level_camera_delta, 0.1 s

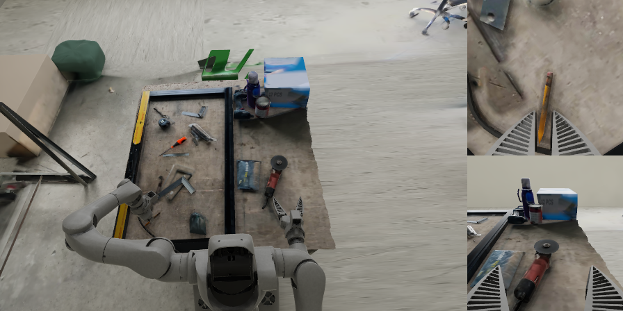R 240 1205 462, 0 37 93, 100 0 0, 119. L -489 1398 418, -4 100 -6, 82 0 -58, 21. Camera 1417, -2 86 51, 100 2 0

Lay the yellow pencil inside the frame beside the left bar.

L501500500500500500492
